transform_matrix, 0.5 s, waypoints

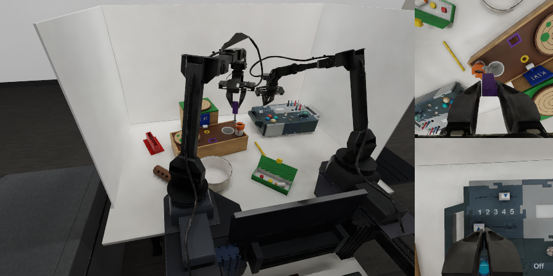R 539 -213 146, 33 0 -94, -5 -100 -2, 0. L 354 31 263, -3 -3 -100, 49 87 -4, 23. Camera -402 323 664, 79 -17 -59, -21 -98 0
right matrix: 0.942 -0.054 0.331 0.539 -0.057 -0.998 -0.002 -0.213 0.331 -0.017 -0.944 0.146; gripper: 0.000
left matrix: -0.874 0.485 -0.026 0.354 0.486 0.874 -0.029 0.031 0.008 -0.038 -0.999 0.263; gripper: 0.023

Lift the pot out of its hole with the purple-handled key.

right matrix: 0.942 -0.056 0.330 0.539 -0.058 -0.998 -0.002 -0.213 0.330 -0.017 -0.944 0.145
left matrix: -0.998 -0.006 -0.055 0.346 -0.005 1.000 -0.019 0.118 0.055 -0.019 -0.998 0.220; gripper: 0.000
